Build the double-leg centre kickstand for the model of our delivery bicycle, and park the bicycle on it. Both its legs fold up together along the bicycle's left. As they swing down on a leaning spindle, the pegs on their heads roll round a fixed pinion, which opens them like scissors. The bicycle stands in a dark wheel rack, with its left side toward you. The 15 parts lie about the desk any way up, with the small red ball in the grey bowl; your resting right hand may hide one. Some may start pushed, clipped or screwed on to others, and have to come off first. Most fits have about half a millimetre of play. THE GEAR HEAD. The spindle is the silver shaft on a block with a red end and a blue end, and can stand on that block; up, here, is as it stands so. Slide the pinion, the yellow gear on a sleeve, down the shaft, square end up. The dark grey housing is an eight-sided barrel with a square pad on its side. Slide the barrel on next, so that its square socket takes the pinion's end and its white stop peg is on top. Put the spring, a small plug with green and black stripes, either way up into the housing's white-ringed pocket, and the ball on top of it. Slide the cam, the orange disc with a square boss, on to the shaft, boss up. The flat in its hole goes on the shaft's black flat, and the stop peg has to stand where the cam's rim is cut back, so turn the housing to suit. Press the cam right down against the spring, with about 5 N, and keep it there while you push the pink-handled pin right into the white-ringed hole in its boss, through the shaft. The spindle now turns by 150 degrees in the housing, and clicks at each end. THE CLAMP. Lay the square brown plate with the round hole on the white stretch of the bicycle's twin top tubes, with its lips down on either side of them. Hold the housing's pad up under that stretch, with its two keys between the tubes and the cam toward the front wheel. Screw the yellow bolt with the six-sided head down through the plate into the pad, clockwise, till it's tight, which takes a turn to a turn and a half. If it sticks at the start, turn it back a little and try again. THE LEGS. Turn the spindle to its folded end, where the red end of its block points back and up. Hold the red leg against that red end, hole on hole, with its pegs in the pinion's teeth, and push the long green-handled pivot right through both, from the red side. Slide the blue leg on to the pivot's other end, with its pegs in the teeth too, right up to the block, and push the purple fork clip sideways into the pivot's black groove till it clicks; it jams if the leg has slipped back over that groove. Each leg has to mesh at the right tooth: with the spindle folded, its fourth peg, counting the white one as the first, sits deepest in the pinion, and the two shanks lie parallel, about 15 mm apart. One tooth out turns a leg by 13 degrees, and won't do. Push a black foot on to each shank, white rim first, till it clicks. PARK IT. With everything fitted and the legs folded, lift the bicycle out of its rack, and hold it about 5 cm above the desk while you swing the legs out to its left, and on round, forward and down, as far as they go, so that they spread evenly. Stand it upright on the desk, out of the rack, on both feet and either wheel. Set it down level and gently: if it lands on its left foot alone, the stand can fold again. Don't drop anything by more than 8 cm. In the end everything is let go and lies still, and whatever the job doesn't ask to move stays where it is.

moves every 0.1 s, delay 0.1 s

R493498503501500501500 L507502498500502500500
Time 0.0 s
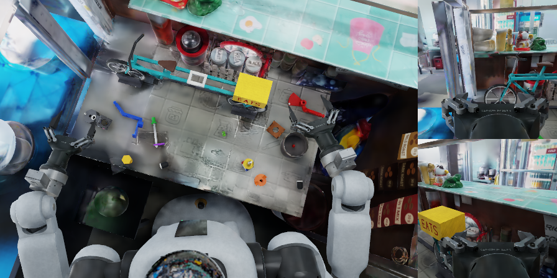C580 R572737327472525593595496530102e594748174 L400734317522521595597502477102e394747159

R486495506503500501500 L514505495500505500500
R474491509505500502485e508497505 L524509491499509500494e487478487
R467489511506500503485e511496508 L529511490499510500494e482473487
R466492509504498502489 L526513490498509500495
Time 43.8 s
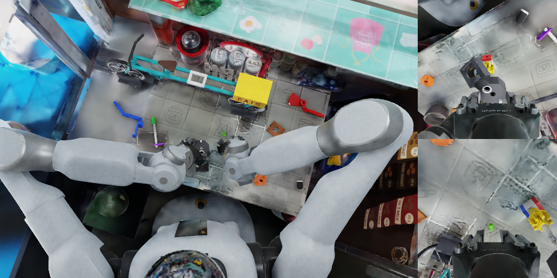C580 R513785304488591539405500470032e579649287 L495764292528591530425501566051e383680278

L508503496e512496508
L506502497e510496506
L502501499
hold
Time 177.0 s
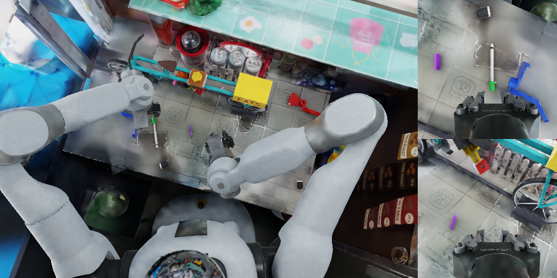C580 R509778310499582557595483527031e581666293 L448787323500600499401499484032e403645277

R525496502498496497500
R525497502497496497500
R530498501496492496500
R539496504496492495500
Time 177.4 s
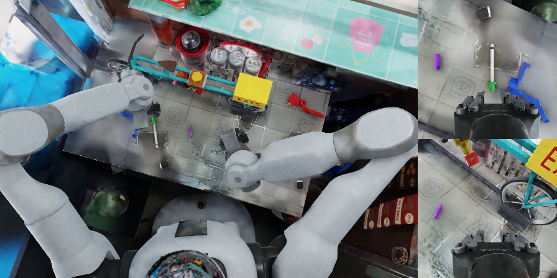C580 R521777311498585553590479538031e594660283 L449787323500600499401500484032e403645277

R525497502497496497500
R525496503497496497500e526499472
R531497503496492495500e532501464
R539496506496492495500
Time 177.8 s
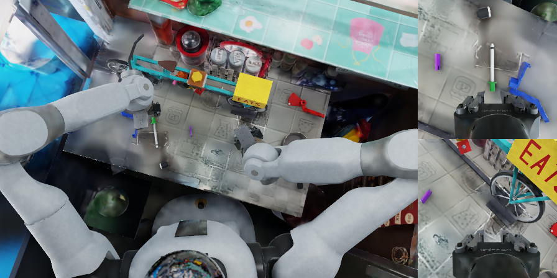C580 R532776312498588548584475549031e606657271 L449787323500600499401500484032e403645277

R524497504498496498500
R525497504498497497500
R531497503496493495500e510488473
R538496506496492495500e510484468
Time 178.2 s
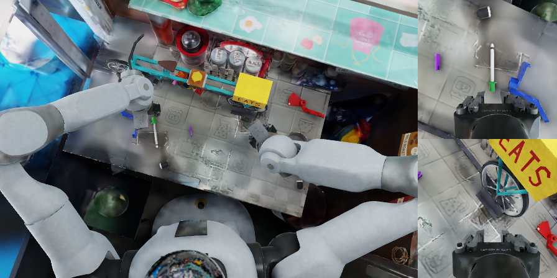C580 R543775313499590543577473558031e615656258 L449787323500600499401500484032e403645277

R526496505498496497500
R526497504497496497500
R531497502496492496500e499482482
R539496506496493495500e494475483
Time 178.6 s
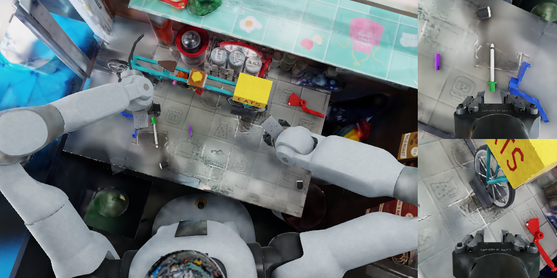C580 R554774314500593538568473568031e617652249 L449787323500600499401500484032e403645277

R527497505498496496500
R527497505497497497500
R531498503495494497500e484474496
R539496508495494496500e477466500
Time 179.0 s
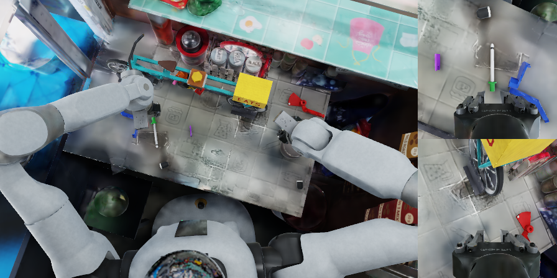C580 R565773315501595533560474575031e615645245 L449787323500600499401500484032e403645277

R527497506498496496500
R526499510497500500500
R528502511493500504500e486488509
R539501518493502504500e486490513
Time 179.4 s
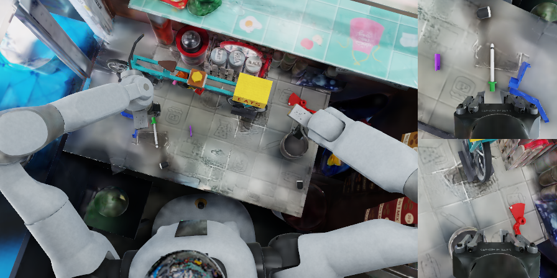C580 R575773317500597526556479580031e610637245 L449787323500600499401500484032e403645277

R528500512496501501500
R524501511496502502500
R522502511494502504500
R527502514495502503500
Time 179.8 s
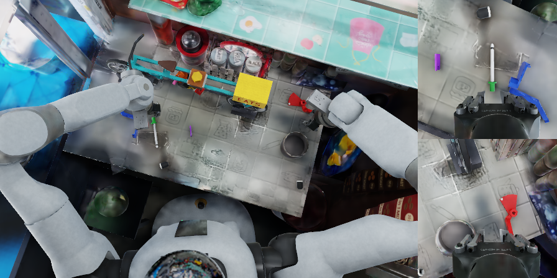C580 R586774322495598517558488580031e607636249 L449787323500600499401500484032e403645277

R523502512496501503500
R518501509497501502500e507512504
R510500506e509510499
R505500505499501502500
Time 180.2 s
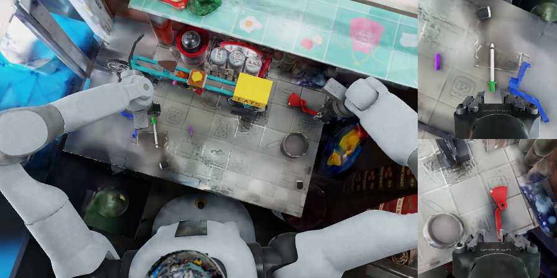C580 R594774325493599512560495580031e607639253 L449787323500600499401500484032e403645277

R506501503498501502500
R509501505
R507501504499500502500
R506500504498500502500e507510500
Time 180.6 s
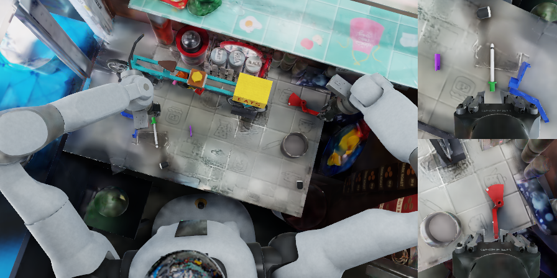C580 R597775327491599510561498579031e609641253 L449787323500600499401500484032e403645277

R507501504e508511500
R505501504499501502500
R503500502
R501500502
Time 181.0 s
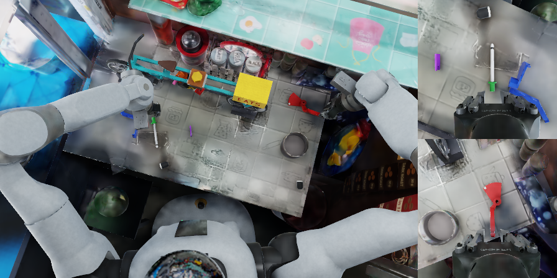C580 R599775328490599507561500579031e610644254 L449787323500600499401500484032e403645277

hold
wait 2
R498508501 L500507500
R498516501 L500514500
R499513500 L501511499
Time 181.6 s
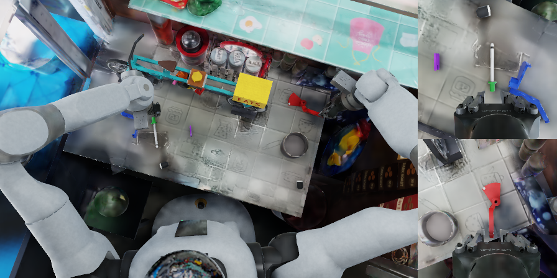C580 R599777328489599508561501579031e610645255 L449789323500600500401500484032e403646278

R498511501500500500494 L500509500500500500494
R498511503501500500494 L501508501500500500494
R498513501e505510503 L500509499
R498511500e505510502 L500507500
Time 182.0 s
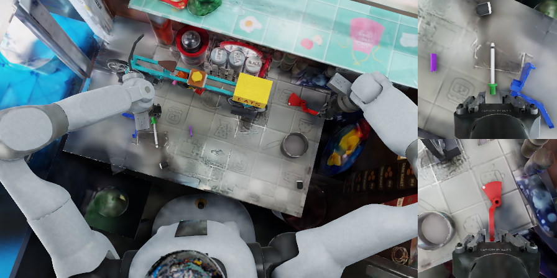C580 R598782329489599508561500579026e611648257 L449793323500600499401500483027e403649280

R500509501 L500507500
R500507501 L500506500
R500505501 L500505500e497505501
R499506501 L500505501e497505501
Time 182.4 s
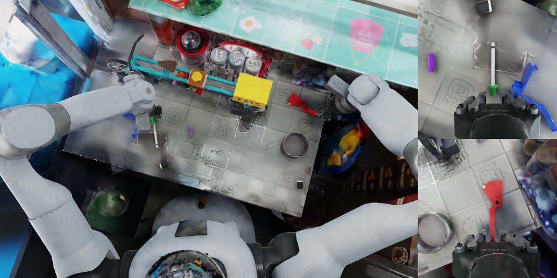C580 R598785329489599508561500579026e612650258 L449795323500600499401500483027e403650281

R499507501 L501505501
R500505500 L500503501
R500501500500500500474 L501501500500501499473
R500500501500500500474 L501500500500501499473
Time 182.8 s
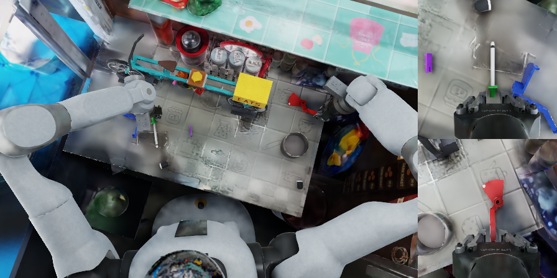C580 R598787329489599508561500579021e612651259 L449797323500600499401500484022e403652281

R500500501500500500484 L500500500500500500483
R500500501500500500490 L500500500500500500489
R500500500500500500490 L500500500500500500489
R500500500500500500490 L500500500500500500489
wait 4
R499492499 L500492500
R499484499 L500485499
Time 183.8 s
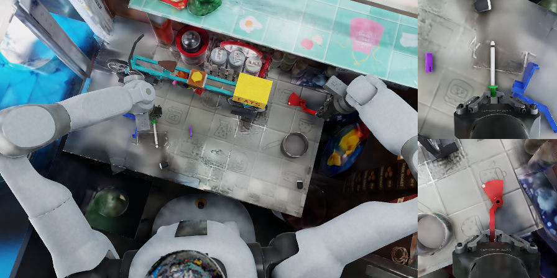C580 R598787329489599508561500579011e612651259 L449796323500600499401500484011e402651280

R494469494499495499490 L502473500502501499490
R491460489498492499490 L505466499504501498490
R487460487498490499490 L509471498507502497490
R486467485497489498490 L511481496508503496490
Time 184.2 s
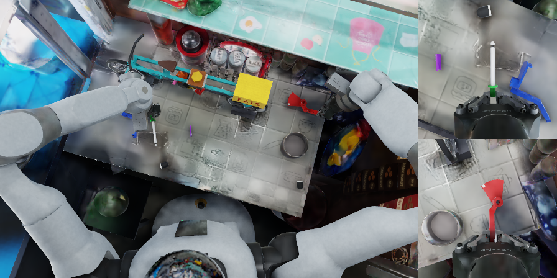C580 R595775326489599505555502584011e610644255 L450786324502600504401502485012e400645276

R485472484497489498490 L511487494507504496490
R480481482498487498490e497488488 L513487495510505495490
R475490477498485498490e500492489 L516488494513505494490
R476495481498489499490 L513492491509504496490
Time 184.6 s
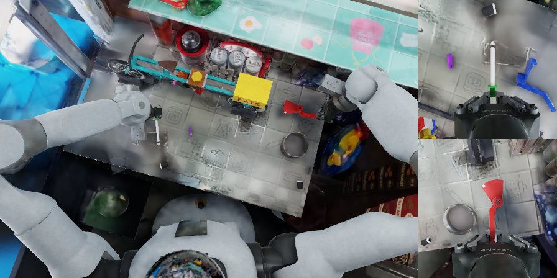C580 R588765319492600500540503592011e606637251 L454780323509598518401510491012e394641270

R476502483499491499490 L511494491507504496490
R474509482500490499490 L512491496509504495490
R471513478500489499490 L512491493510504495490
R468511483503492500490 L514491493510504495490
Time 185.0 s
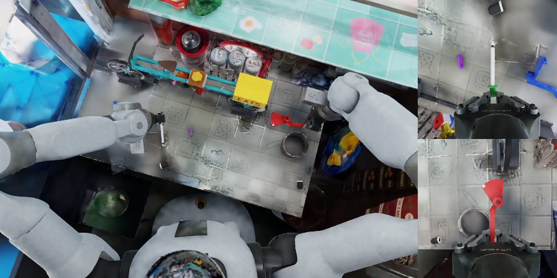C580 R578767312494600498526504596011e606635250 L459777322516594531401517499012e390641266

R464508487505495502490 L513492492510504495490
R464505489505496503490 L512492493510504496490
R464502494506499504490 L512493492509504496490
R462500499509503505490e502499496 L513492494510504495490e489508497
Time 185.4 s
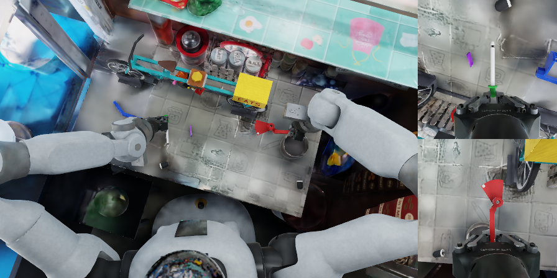C580 R565770308492600504520497598011e606636249 L464773320524587543403523508012e386641263

R461499500510504506490e499497497 L512492494510504495490e489509498
R477499497505501503490 L507497493504503497490
R476499498505501503490 L508496494505503497490
R468499504509503505490e497499503 L511492497509503496490
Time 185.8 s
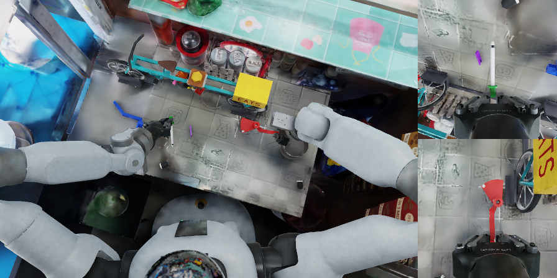C580 R553770309486598516525488596011e607636249 L469770319531580552405527516012e384644263

R461500499509503506490e495498507 L513493493509504495490
R463503500509503507490 L512493493509504495490
R462505503510503509490 L511493493510504495490e489520504
R469505501508503508490e502511513 L510496493508503496490e485524503
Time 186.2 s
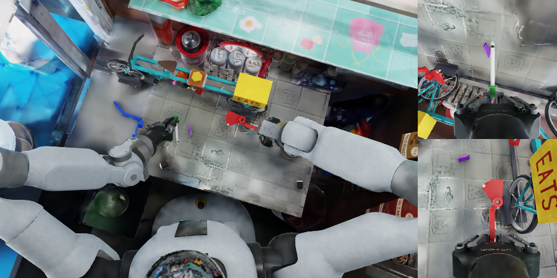C580 R540770311479593531532476592011e607637251 L474766318539569561408530526012e383646264

R469506502507503509490e501514516 L506498495504501497490
R467508507509503510490 L507496498504502498490
R473508503506502509490 L504497499503501499490e485519496
R473508503507502509490 L501500498508510511490e495508500
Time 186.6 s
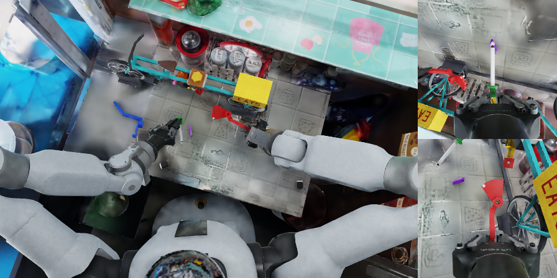C580 R528772314469585544540470587011e608645258 L477764316544562565410530531012e380651266

R468508509510503510490 L500499500515519521490
R474509502506502508490 L500499500513517518490
R473509503506502509490e502533521 L498501500512517519490e514487504
R468507509509503511490e498541526 L498500501516521524490e519485505
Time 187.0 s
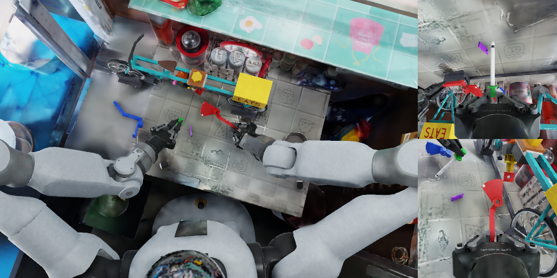C580 R517775317461574554547466581011e608655267 L477765315544562565416502554012e384649267

R475509505506503509490 L498499502513516519490
R475509506507502508490 L498500502514517521490
R469507510510503510490 L499499502518523527490
R479508504505502507490 L499499501512516518490
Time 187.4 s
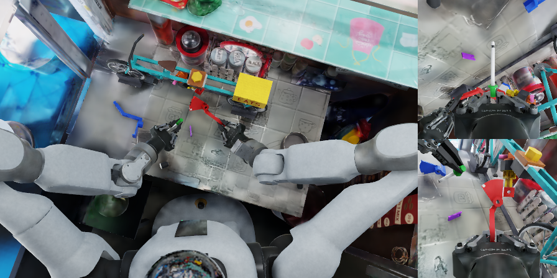C580 R506777321454561565556463574011e606669276 L476766315543561566441464572012e394642270

R486507501502501504490e496522509 L498499502513516518490
R488502506505501504490e496522508 L498499502518523526490
R491502503503501503490 L502497501514516516490e516496504
R497501500 L504495501509505503490e490511505
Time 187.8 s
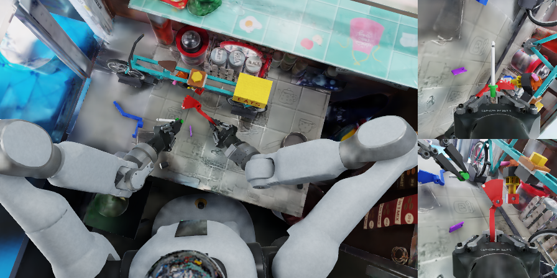C580 R500780322452554569560463571011e602678282 L475766315543560567477436573012e408636273

R499498501 L509493498509502496490
L514491495510504495490
L509495496507503496490
L507496497506502497490e491518507
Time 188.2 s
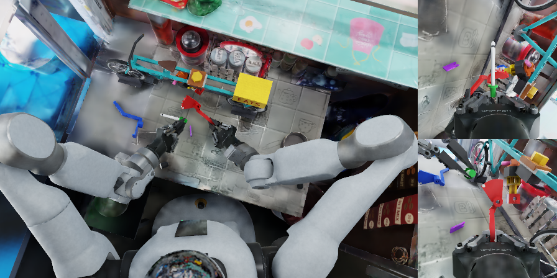C580 R500780322452553569560463571011e602679282 L479763315549549572478427564012e406642277

L507495498506502497490e489518506
L507495499505502497490
L506495500505502497490
L505496500505501498490
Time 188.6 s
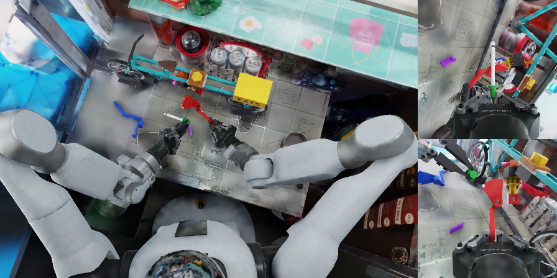C580 R500780322452553569561463570011e602679282 L482761314553542574478423559012e404649280

L504497499505501498490e488516503
L506495498505502498490e484517501
L502496500503501498490
L502498501
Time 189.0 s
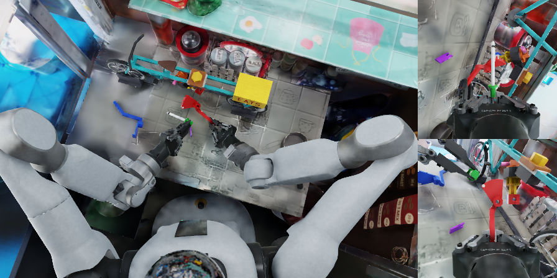C580 R500780322452553569561463570011e602679282 L484760313556536575478419555011e401654281

L500499502
hold
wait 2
R503499504 L507498502501502498490
R505497507 L515497503502506496490
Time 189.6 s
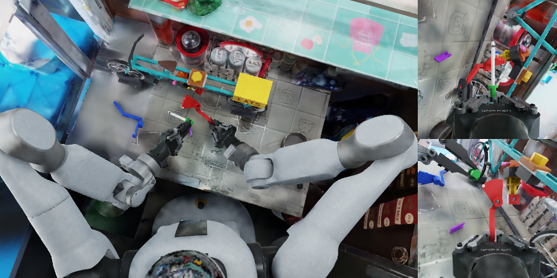C580 R500780322451553569561463571011e602679282 L485759314557534575477419554011e400655281

R509494513 L524497504503510494490
R512494516 L528497505503511493490e495514503
R513493518500500499490 L530497507503512492490e494516504
R513494517 L527495508503511492490
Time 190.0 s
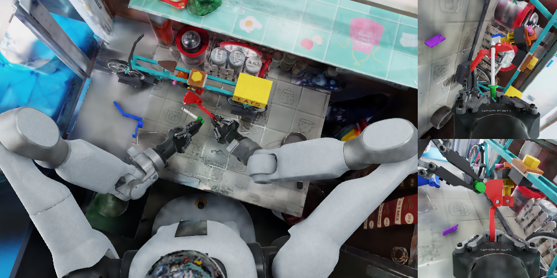C580 R502777326451553569560464571011e605676279 L495757314570526567477420555011e400658283

R509495512 L516498507503507496490
R506498509e506501494 L514498506502505497490
R504499507e505502495 L517498504502506497490
R503499507 L515498504502505497490
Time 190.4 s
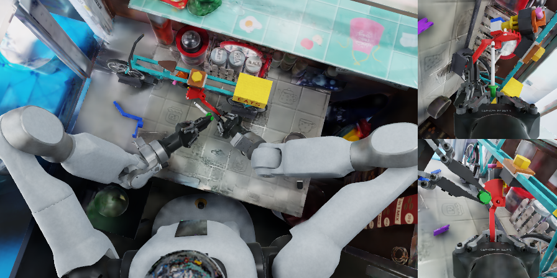C580 R505776330451554569560463571011e607674277 L503756317578518560477420555011e401662284

R501500505 L509498506
R500501504 L507498507
R500502503 L506498505
R499502502 L505497504
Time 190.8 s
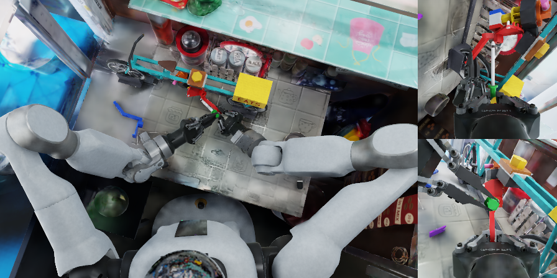C580 R505775332451554569560463571011e607674276 L506755319580516558477419555011e402663286

R499502502 L505497505
R498502502 L506496506
R499502502 L504497504
R499502502 L504498503
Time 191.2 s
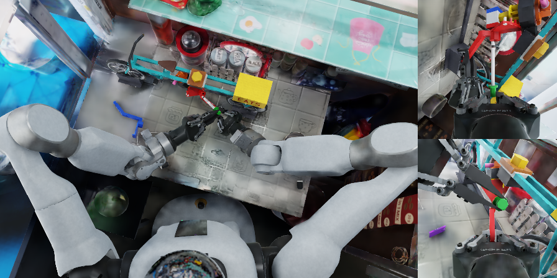C580 R504776332451554569560463571011e607674277 L507755321580516558477419555011e403662286

R499502502 L505498504
R500501501 L504498503
R500500501 L503498501
hold
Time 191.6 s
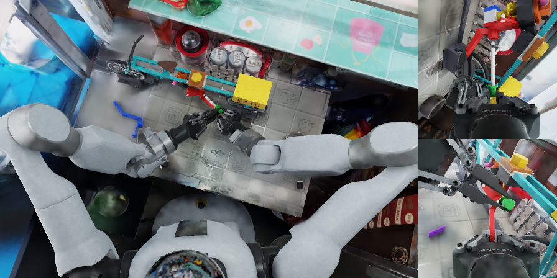C580 R504776332451554569560463571011e606675277 L508754322580516558477419554011e404662286

hold
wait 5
L499501501
L497503502
L496504504500500501490
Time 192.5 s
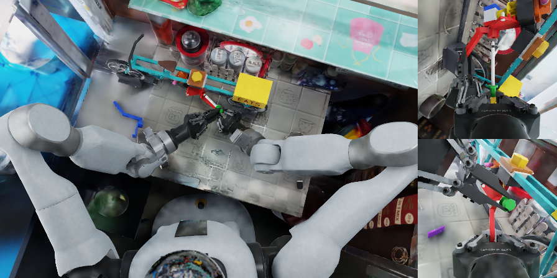C580 R504776333451554569560463571011e606675277 L509754323580516557477419554011e404662286

L495505504
L495504504
L496504504
L496505505
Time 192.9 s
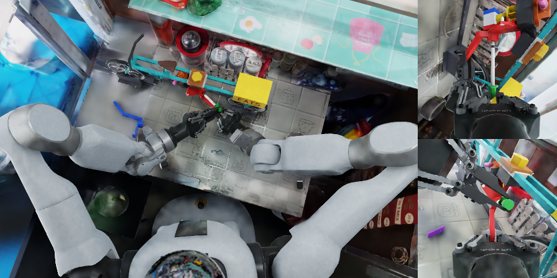C580 R504776333451554569560463571011e606675277 L508755324580517557478419554012e404662286

L495505505
L494506506
L493507507
L494507507501499501490
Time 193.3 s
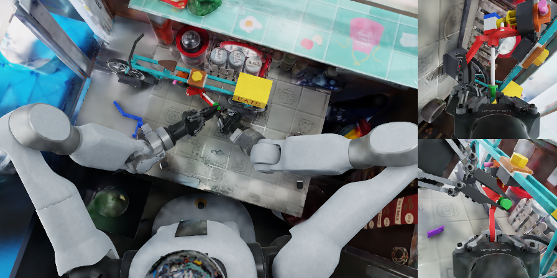C580 R504776333452554569560463571011e606675277 L507757326580517557478419554012e404663286

L495506506
L495505505
L496505504
L495505505
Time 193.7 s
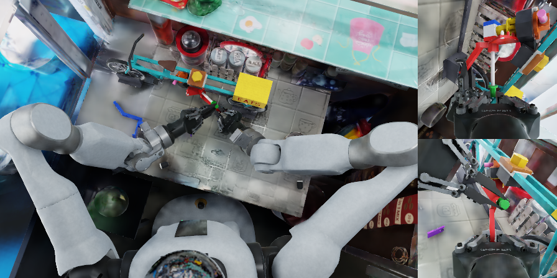C580 R504776333452554569560463571011e606675277 L505759328580517558479418554012e404664287

L494506506
L493508508
L492509510
L493506507
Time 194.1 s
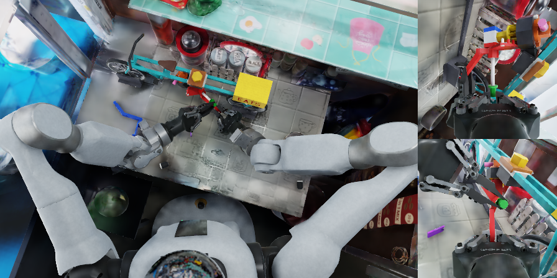C580 R504776333452554569560463571011e606675277 L504761330580517558478418554012e404665287

L494506506
L493506506
L493507507500499501490
L493507507
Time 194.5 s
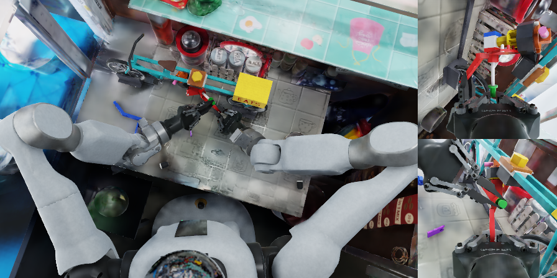C580 R504777333452554569560463571011e606675277 L503762331581516557478418554012e403667287

L492507508
L491508509
L490509509
L490508508500497502490
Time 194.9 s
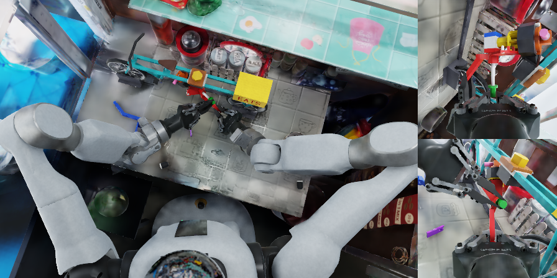C580 R505777333452554569560463571011e606675277 L503762332581516556478419554012e403667287

L490508508500497502490e503501501
L490508508500497502490
L490508508500497502490
L490508508500497502490
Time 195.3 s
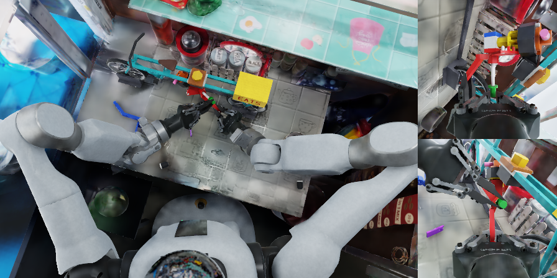C580 R505777333452554569560463571011e606675277 L503762332581515556478419554012e404667288

L490508507500497502490
L490508507500497503490
L490508508500497503490
L490508507500497502490
L490508507500498502490
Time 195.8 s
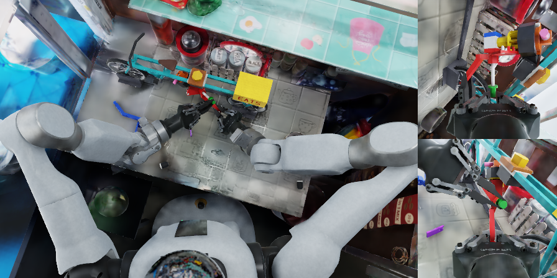C580 R505777333452554569560463571011e606675277 L503762332581515556478418554012e404667288

L490508507500498502490
L490508508500497502490
L490508508500497502490
L490508507500497502490
R499500499500500500514 L490509507501497503490
R499500499500500500512 L490509508501497504490
R499500499500500500509 L491509507501498503490
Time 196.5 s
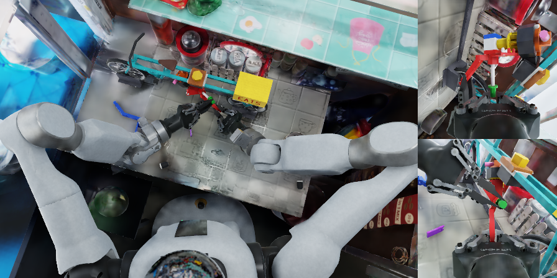C580 R504776333452554569560463571016e606675278 L502764333580516558479418553011e404667288

R502501502 L498503501502500501490
R502501501 L499502501
R501501501
hold
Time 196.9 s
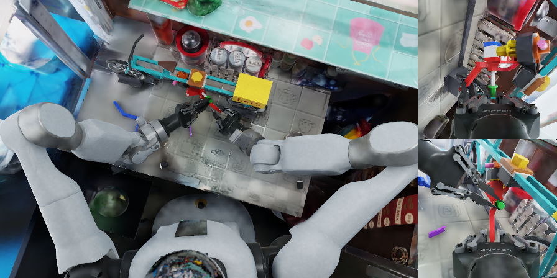C580 R504776332451554569560463571021e606675278 L500765334579517559480417551011e404668288

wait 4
R502498498 L499500501500500500514
R504496495 L499500500500500500513
R509491488 L493499495500500500511
R512489483 L488498490
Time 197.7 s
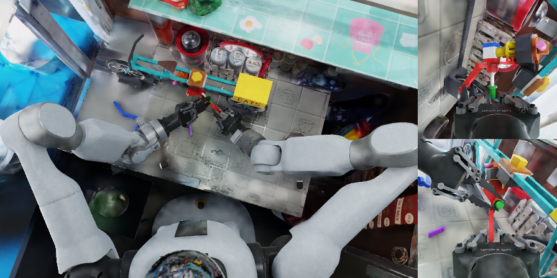C580 R505775332452553569560463571021e608674276 L500765334579517559480416551021e404668288

R513491482496500498500 L478496485498499501500
R512494482494500497500 L472495481497498501500
R508493488496501498500e512495482 L478496484
R510499487492501495506e509493485 L478499486495497504500e500479493
